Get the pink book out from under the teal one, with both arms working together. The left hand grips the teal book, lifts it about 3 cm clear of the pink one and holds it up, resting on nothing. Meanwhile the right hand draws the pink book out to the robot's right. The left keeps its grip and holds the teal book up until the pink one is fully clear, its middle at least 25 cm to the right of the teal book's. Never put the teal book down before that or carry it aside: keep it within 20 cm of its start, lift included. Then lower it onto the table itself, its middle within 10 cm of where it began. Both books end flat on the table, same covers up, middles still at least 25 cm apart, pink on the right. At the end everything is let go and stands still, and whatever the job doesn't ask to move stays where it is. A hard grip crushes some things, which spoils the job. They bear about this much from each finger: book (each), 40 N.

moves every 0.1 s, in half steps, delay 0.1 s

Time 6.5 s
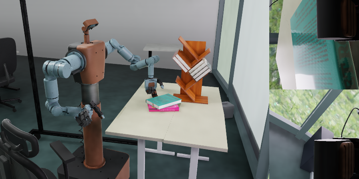C521 R440687605574562474534499594145e370682638 L555699764544506410466593490094e501658827

L498500501500500500508
L498500501500500500508
L500500500500500500508
L500500500500500500508
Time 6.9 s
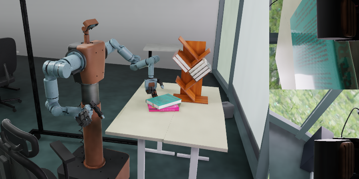C521 R440687605574562474534499594145e370682638 L555699764544507410465593490094e502658826

L502494493500500500508
L503486486500500500508
L504482483500500500507
Re485498527 L504484483500500500506
Re480496533 L506490481
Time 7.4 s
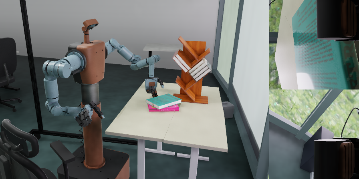C521 R441687605574562474534500594145e369682639 L555697762544508411465593491105e503657824

L510494481
L512498481
L511498479
R500500500500500500495e485496529 L511498479
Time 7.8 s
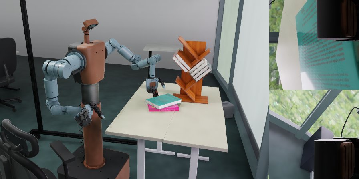C521 R440687605574562474534499594145e368682642 L557697759545508411465593491105e504655820

R500500500500500500495e485496529 L514498480
L514498480
L512498481
L512500481
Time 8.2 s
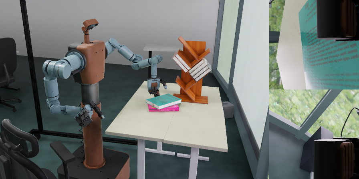C521 R440687605574562474535499594140e366682645 L561697754545508411465593491106e506653815

L512500481
Re491496521 L507498489500500500475
Re491496522 L500496496499500498475
R497502499500500500495 L499502498497500499482
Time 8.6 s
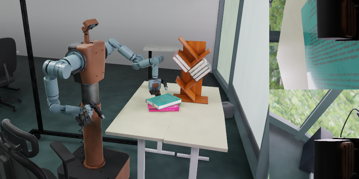C521 R441687605574562473534499594140e366681646 L562696751545508411465593491084e506652812

R500500500500500500495 L500508500496500500486
L501508502497500499481
L499508503497500499485
L499508503497500499482
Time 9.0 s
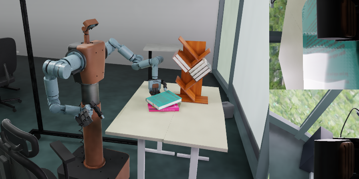C521 R440687605574562473535499594135e365681647 L562698751544505410466593489051e505653813

L499510503497500499484
Re495496515 L500508504496500500482
Re493496515 L498506507497500499485
L498504511499506498493
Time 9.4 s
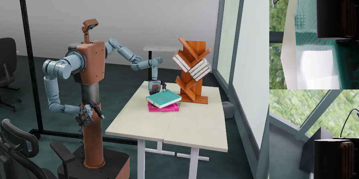C521 R441687605574562474534499594135e365681649 L562700752544503410467593487024e504655816

L496502512498510501500
R500500500500500500495 L497502520498510501500
R500500500500500500495 L497500527500512500500
L499500520502506499500
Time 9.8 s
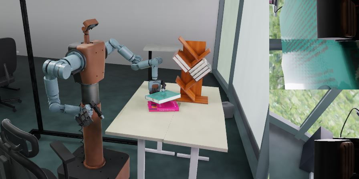C521 R440687605574562473535499594131e365681649 L561700755537502407466593488022e504655819

L498500518500506500500
L494500524500512500500
L497500520500506500500
L498500518500506500500
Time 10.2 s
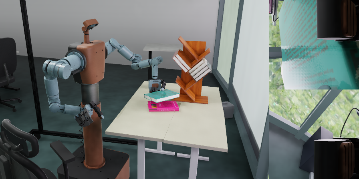C521 R440687605574562473535499594130e364681649 L560700759531502405465593491021e504655824

L496500523500512500500
L498500518500508500500
L498500518500506500500
Re495498510 L495500521500510500500
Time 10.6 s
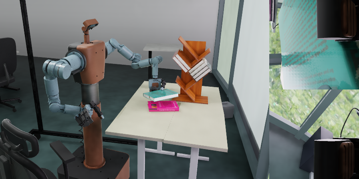C521 R440687605574562473535499594130e364681650 L559700764523502403464593493021e504654829

Re495498510 L497500520500508500500
R497502499500500500495 L498500518500506500500
R500500500500500500495 L497500516500508500500
L497500516500506500500
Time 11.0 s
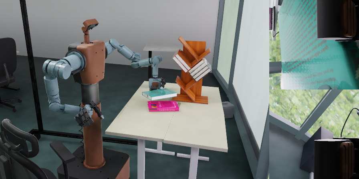C521 R440687605574562474535499594126e364680650 L559700767517502402464593496021e504654832

L499500513500504500500
L498500511500506500500
L498498511
L498500511499504498500
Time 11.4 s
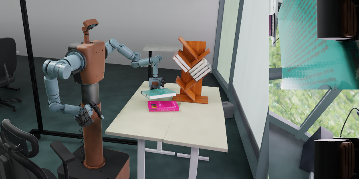C521 R440687605574562473535499594125e364680651 L558700770513502401463593497021e504653835

L497500510
L499500509500504500500
L499500509
L500500506
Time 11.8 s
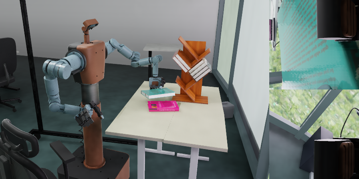C521 R440687605574562473535499594125e364680651 L558700772510502400464593498021e503653837

L500500504500502500500
L498500505500504500500
L500498504
L500500504500502500500
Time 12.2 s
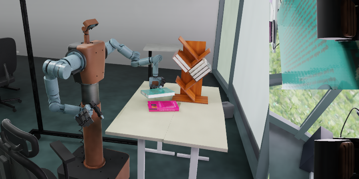C521 R440687605574562473535499594125e364680651 L557700773508502400464593499021e503653838

L500500504
L500500504500502500500
L500500504
L500498504500502500500
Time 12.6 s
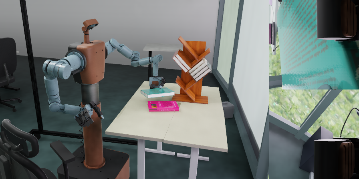C521 R440687605574562473535499594125e364680651 L557700774506502400464593499021e503652838

L498498505
L500500504500502500500
L500500504
L500500504500502500500
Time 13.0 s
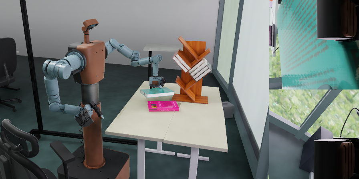C521 R440687605574562473535499594125e364680651 L557700775505502400464593500021e503652839

L499500503
hold
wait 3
R502502499e502500499
R513508500503498503500e507502497
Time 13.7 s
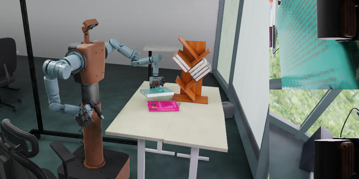C521 R440687605574562473535499594125e365681650 L557700776504502400464593500021e503652839

R527516503508496505500e513504495
R541522506513492506500e523504493
R553528510516490509500e530506493
R563530515519488510500e538506492
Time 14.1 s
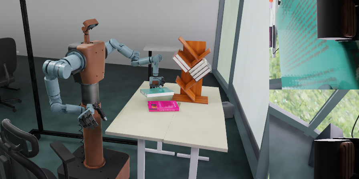C521 R447692606571568482531493595125e368681650 L557700776504502400464593500021e503652839

R574532521521484511500e543506490
R584534531522480513500e549504488
R594534540523476515500e555502488
R600530550522472518500e560500488
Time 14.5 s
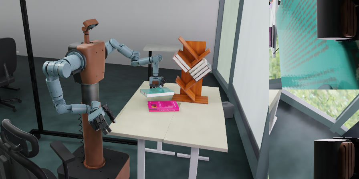C521 R464700611564577503519480596124e377682647 L557700776504502400464593500021e503652839

R602526562520468518500e563496487
R604520572519464516500e565494486
R601516582518460519500e567490486
R598508591514458520500e570486487
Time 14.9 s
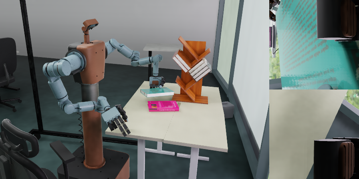C521 R486707626547583531498466594124e391681644 L557700776504502400464593500021e503652839

R592500598511456519500e570480487
R586494604509452518500e569478485
R573490605506450517500e567474486
R563484605502448516500e565470486
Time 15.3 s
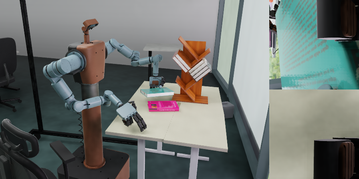C521 R505708649517585550472456585124e406677642 L557700776504502400464593500021e503652839

R553482602499450515500e566464488
R541480598497452514500e562462490
R532480592494450513500e559460491
R525480583493452511500e555458492
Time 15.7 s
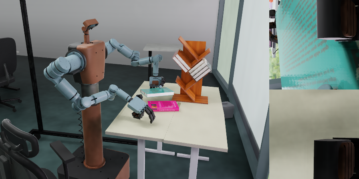C521 R515705674482586548444451567124e420668639 L557700776504502400464593500020e503652839

R515480575492456512500e551456494
R509480565491460510500e547454495
R505480558490462508500e541456495
R501484549490464508500e537458497
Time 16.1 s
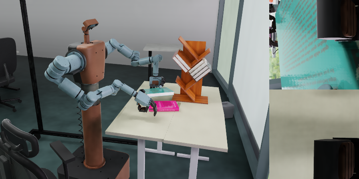C521 R517702688463586534431450551124e430660638 L557700776504502400464593500020e503652839

R503482542491468505500e533460496
R499486532491472505500e527462498
R499488526491476505500e523466500
R498490522495480504500e519470499
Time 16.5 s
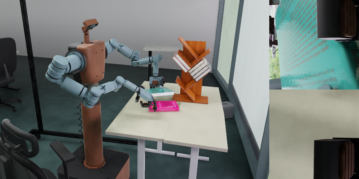C521 R516699698451586516422449536124e437652637 L557700776504502400464593500020e503652839

R498490518496484501500e516474496
R499492509494488502500e513478500
R500494506496490501500e509486501
R501496504e504492499
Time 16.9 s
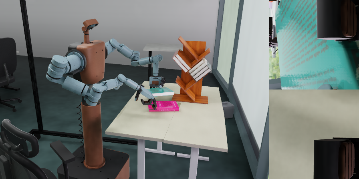C521 R515698700449585508419449529124e440647637 L557700776504502400464593500020e503652839

Re502496499
hold
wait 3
R504500511500498500500
R507502523500496500500
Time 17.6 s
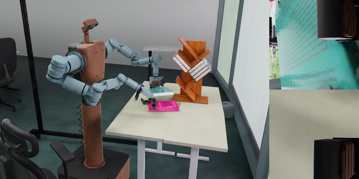C521 R516697701448585507419449528124e440646638 L557700776504502400464593500020e503652839

R503500518
R503500518500496500500
R507502523500494500500e495504532
R504502518e493508528
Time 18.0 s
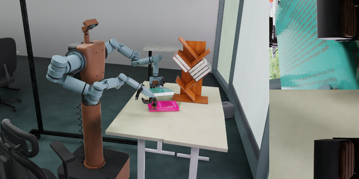C521 R517698705448586505418449525124e440645641 L557700776504502400464593500020e503652839

R502504523501498502500
R505502526500494500500
R505500519
R504502518500496500500
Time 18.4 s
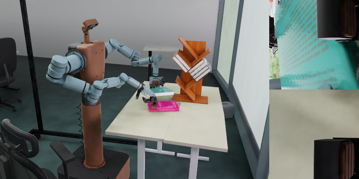C521 R518698710448585504417449523124e440645647 L557700776504502400464593500020e503652839

R505502524
R504500518500498500500
R504500518500494500500
R505502524500494500500
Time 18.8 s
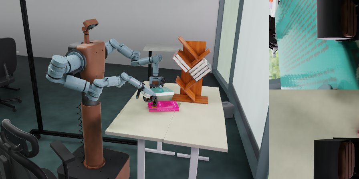C521 R519699714448585502417448520124e440643652 L557700776504502400464593500020e503652839

R504506518
R503508514
R501512508
R500514504
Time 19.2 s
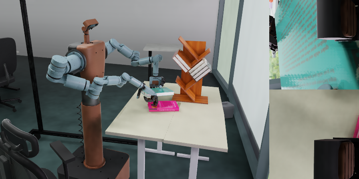C521 R520700718448585501416449519124e439642657 L557700776504502400464593500020e503652839

R501514504
R501514504
R499514503
R499514503
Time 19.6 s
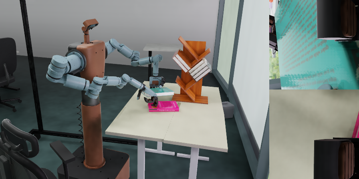C521 R521702718449586500416450519122e438643658 L557700776504502400464593500020e503652839

R495512491
R492502478
R492504473
R495504474
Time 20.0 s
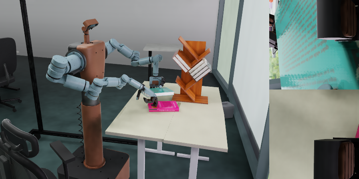C521 R519702717449586502416449517127e438644654 L557700776504502400464593500020e503652839

R495504474
R494504468
R494504466
R495504474
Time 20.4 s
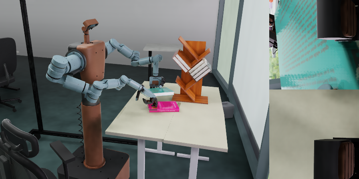C521 R518702713449586502416449517128e439646648 L557700776504502400464593500020e503652839

R495504474
R493504470
R494504468
R495504474
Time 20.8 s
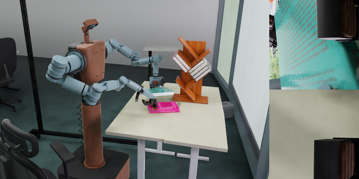C521 R516702707449586502416449517128e439648642 L557700776504502400464593500020e503652839

R495502474
R493502470
R494504468
R495504474
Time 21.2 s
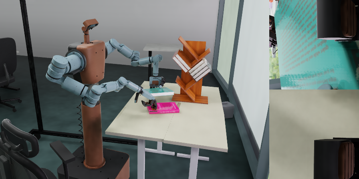C521 R515702701449586502416449517128e437650635 L557700776504502400464593500020e503652839

R495504474e486518486
R493504470e486520484
R492504473
R495504476
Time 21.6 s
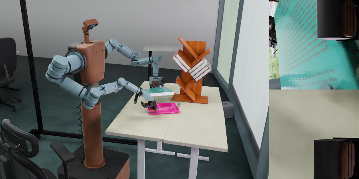C521 R514702697449586502416449517128e436653632 L557700776504502400464593500020e503652839

R495504474
R493504470
R493504469
R493504475
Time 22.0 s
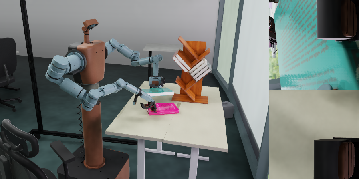C521 R513702692449586502416449517128e434654627 L557700776504502400464593500020e503652839

R493504475e487514488
R493504470e486514484
R491504471
R493504475
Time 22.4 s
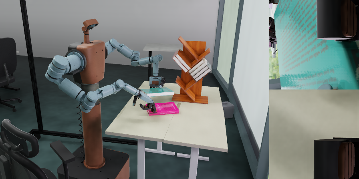C521 R511702687449586502416449517128e432656623 L557700776504502400464593500020e503652839

R495504476
R494502472
R493502470
R495502474
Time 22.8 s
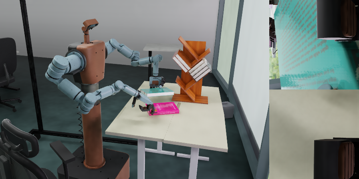C521 R510702680449586502416449518127e430657618 L557700776504502400464593500020e503652839

R493502475
R492502473
R494502472
R494502479
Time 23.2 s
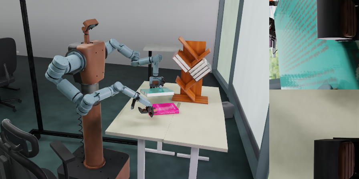C521 R508704675448585501416449519124e428657614 L557700776504502400464593500020e503652839

R494500479
R493500475
R494500472
R494500479
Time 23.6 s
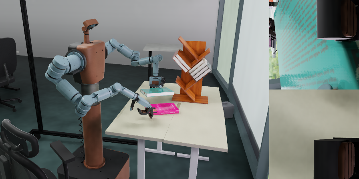C521 R507704669448585501416449519124e425657610 L557700776504502400464593500020e503652839

R494502479
R493502475
R494500472
R496500478
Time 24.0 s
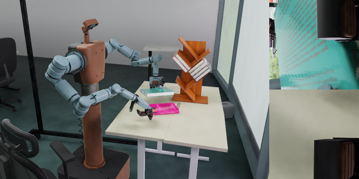C521 R506704665448585501416449519124e423657607 L557700776504502400464593500020e503652839

R494500479
R493500475
R492502473
R493500477
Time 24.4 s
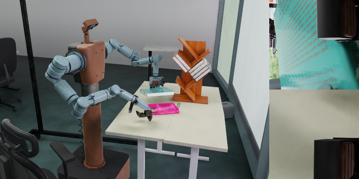C521 R504704659448585501416449519124e421657603 L557700776504502400464593500020e503652839

R494498479
R495496476
R495496476
R497486486
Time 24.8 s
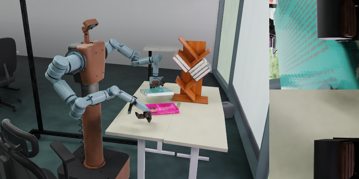C521 R503703654448585501416448519124e419656599 L557700776504502400464593500020e503652839

R498478494
R500476496
R500476496
R500476496
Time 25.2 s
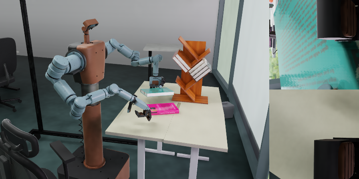C521 R502699653448585501416448518124e419654597 L557700776504502400464593500020e503652839

R499476496
R499474496e501500502
R500476496e501502504
R499486498
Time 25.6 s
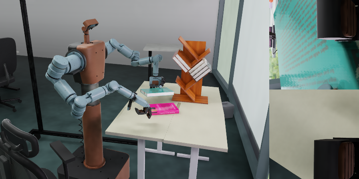C521 R502694651448585501416449519124e420653596 L557700776504502400464593500020e503652839

hold
hold
hold
hold
R508502510499498498487
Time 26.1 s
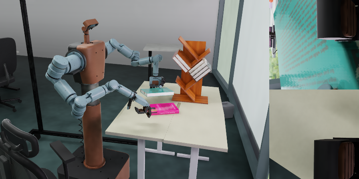C521 R502693652448585501416448519124e420653597 L557700776504502400464593500020e503652839

R516502520499498498487
R517502523501500497500
R513502519
R513504519499500498490
